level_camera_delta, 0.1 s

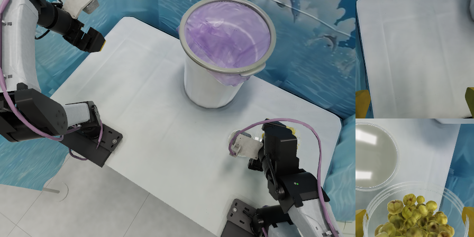R 267 643 208, 16 72 68, 19 -70 69, 93. L -254 499 480, 34 85 40, 78 -1 -63, 94. Camera 758, 1 92 40, 100 -1 0

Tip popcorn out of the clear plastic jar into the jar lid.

R498517505497501489489 L500500500500500500501
